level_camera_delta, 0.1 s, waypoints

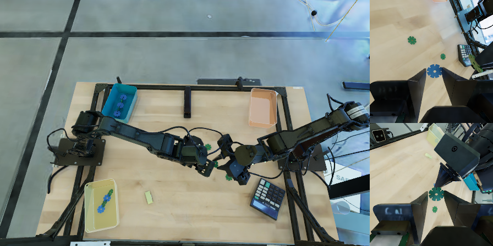R 127 845 222, -71 70 2, -48 -50 72, 32. L 64 893 235, 54 84 5, 72 -43 -55, 31. Camera 1027, 0 91 42, 100 0 0

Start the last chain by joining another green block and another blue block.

R500498499500501500495 L504493491499499500494
